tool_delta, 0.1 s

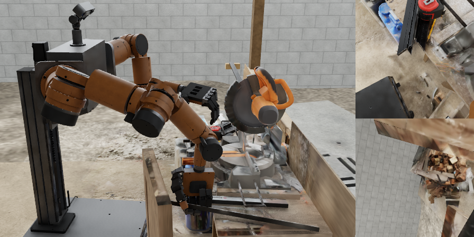R 39 879 1346, -13 26 -96, -52 -84 -16, 17, tips -95 -81 141, -82 -94 140, -58 -111 138, -37 -90 43, -19 -109 35. L 123 693 1873, 2 100 -1, 99 -2 14, 69, tips -96 71 152, -116 141 154, -92 160 152, -36 90 43, -18 109 35. Camera 902, 0 34 94, 100 0 0

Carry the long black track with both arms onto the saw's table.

R506506501500500500499t500501501i500500500m500500500r500500500l500500499 L500501498499501500499t499501499i499501500m499501500r500500500l500500501
